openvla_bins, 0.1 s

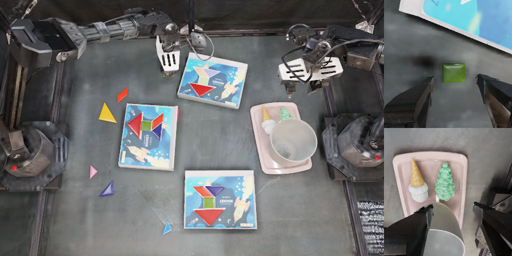R 291 -99 874, 2 39 92, 99 -11 3, 45. L -79 -191 1036, -1 38 93, 18 91 -37, 51. Camera 918, 0 -37 -93

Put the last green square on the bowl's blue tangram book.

128 128 128 128 128 128 187 128 129 129 128 128 128 214
